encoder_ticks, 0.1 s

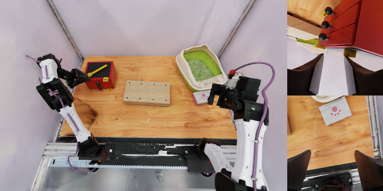R joints -14 49 67 -62 -2 -2, 210 -348 254, 69 -13 -71, -18 -98 0, 87. L joints 30 133 126 -92 34 -92, 427 409 148, 16 -55 -82, 83 52 -20, 42. Camera -115 11 854, 50 2 -86, 2 -100 -2
1893,2610,2806,1340,2024,2022,87,2391,3566,3483,997,2434,997,42

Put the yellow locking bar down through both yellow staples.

1893,2610,2806,1340,2024,2022,87,2398,3552,3426,1146,2523,1030,43
